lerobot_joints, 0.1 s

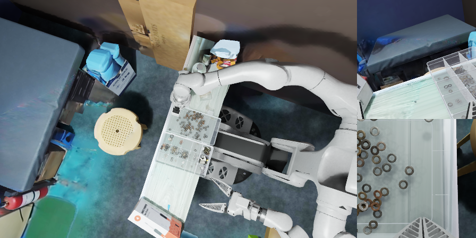R joints 12 -12 -129 -50 51 -21 60, 622 -80 19, 1 16 -99, 100 4 2, 0. L joints 167 42 -23 -165 -24 20 31, 360 269 158, 93 2 -37, -11 -95 -30, 119. Camera 556 99 1278, 4 -9 -99, -94 -34 0
{"right_j1.pos": 11.9, "right_j2.pos": -11.9, "right_j3.pos": -129.1, "right_j4.pos": -49.9, "right_j5.pos": 51.3, "right_j6.pos": -20.5, "right_j7.pos": 59.9, "right_grip.pos": 0, "left_j1.pos": 167.2, "left_j2.pos": 41.8, "left_j3.pos": -22.8, "left_j4.pos": -165.2, "left_j5.pos": -24.1, "left_j6.pos": 20.4, "left_j7.pos": 31.5, "left_grip.pos": 99}

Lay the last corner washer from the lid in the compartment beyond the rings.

{"right_j1.pos": 12.5, "right_j2.pos": -12.2, "right_j3.pos": -129.0, "right_j4.pos": -50.1, "right_j5.pos": 51.5, "right_j6.pos": -20.8, "right_j7.pos": 60.5, "right_grip.pos": 0, "left_j1.pos": 167.2, "left_j2.pos": 41.8, "left_j3.pos": -22.8, "left_j4.pos": -165.2, "left_j5.pos": -24.1, "left_j6.pos": 20.4, "left_j7.pos": 31.5, "left_grip.pos": 99}
